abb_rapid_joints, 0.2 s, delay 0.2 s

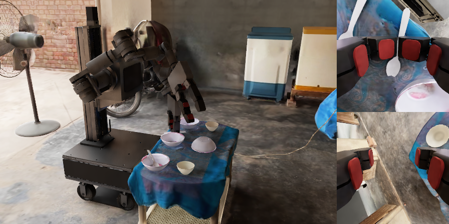R joints 33 108 -9 -59 -97 -109 17, 585 -280 339, 53 -48 -70, -54 44 -72, 106. L joints -128 -97 158 -110 -41 124 53, 317 165 -4, 0 0 -100, -56 83 0, 0. Camera 941 -1677 878, -32 88 -34, 94 34 0
T_ROB_R: MoveAbsJ [32.5,108.2,-9.2,-59.3,-96.6,-109.1,16.8], vmax, fine, tool0;
T_ROB_R: g_MoveTo 106.0;
T_ROB_L: MoveAbsJ [-128.2,-96.7,157.9,-110.3,-40.6,124.4,53.5], vmax, fine, tool0;
T_ROB_L: g_MoveTo 0.0;

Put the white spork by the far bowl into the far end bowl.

T_ROB_R: MoveAbsJ [32.5,108.0,-9.4,-59.4,-96.7,-109.2,17.0], vmax, fine, tool0;
T_ROB_L: MoveAbsJ [-129.7,-97.7,155.8,-104.9,-39.9,122.2,54.4], vmax, fine, tool0;
